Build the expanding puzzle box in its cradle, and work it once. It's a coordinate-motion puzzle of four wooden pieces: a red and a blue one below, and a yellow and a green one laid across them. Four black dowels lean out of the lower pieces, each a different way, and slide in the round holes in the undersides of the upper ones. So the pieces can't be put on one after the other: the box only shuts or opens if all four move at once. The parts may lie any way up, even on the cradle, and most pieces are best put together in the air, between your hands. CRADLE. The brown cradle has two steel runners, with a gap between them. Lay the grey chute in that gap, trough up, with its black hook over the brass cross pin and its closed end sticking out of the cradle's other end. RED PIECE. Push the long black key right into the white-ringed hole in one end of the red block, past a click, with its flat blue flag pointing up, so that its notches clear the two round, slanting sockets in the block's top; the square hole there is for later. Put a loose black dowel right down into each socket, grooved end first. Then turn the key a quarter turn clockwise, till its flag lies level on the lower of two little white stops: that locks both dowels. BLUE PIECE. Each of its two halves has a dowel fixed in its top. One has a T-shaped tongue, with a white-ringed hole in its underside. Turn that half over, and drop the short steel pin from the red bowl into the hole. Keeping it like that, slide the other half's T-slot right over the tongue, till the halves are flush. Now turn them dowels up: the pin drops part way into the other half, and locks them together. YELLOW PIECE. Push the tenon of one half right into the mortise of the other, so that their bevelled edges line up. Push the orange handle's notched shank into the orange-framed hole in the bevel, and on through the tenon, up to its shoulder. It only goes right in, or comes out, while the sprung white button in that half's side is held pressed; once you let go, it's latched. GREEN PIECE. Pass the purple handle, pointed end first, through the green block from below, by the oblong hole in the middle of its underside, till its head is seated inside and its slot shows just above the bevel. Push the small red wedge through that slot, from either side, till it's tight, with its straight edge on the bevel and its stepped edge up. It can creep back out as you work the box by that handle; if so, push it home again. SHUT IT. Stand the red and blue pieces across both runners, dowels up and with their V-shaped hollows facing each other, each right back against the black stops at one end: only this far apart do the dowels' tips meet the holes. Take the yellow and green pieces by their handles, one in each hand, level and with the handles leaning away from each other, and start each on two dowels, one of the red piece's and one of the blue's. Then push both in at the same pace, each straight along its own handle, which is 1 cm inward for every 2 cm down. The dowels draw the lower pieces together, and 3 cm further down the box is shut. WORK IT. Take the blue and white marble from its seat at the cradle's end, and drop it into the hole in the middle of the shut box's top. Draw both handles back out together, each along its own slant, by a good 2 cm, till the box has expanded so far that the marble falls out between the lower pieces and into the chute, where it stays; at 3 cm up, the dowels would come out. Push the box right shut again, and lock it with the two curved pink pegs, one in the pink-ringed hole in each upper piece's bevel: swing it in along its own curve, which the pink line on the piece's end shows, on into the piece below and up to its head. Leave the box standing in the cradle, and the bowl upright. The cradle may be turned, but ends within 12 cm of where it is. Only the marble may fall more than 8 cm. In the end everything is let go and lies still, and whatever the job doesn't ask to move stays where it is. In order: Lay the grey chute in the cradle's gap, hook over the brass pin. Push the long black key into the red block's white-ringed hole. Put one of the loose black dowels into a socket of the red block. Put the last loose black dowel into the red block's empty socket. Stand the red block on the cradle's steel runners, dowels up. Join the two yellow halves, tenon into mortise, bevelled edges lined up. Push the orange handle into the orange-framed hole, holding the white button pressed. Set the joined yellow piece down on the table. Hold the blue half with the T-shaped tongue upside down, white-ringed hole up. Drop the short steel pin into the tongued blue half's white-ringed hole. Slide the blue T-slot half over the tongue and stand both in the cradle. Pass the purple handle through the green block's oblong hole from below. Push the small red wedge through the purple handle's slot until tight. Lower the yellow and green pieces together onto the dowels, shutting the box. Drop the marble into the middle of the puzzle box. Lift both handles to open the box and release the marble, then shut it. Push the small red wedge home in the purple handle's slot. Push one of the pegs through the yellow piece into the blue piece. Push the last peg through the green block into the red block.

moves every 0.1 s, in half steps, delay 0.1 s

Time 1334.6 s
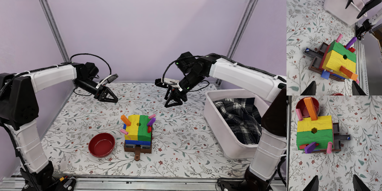C540 R523609365441581501509505599054 L465612371585549483516443419055

hold
hold
hold
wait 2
R501500502
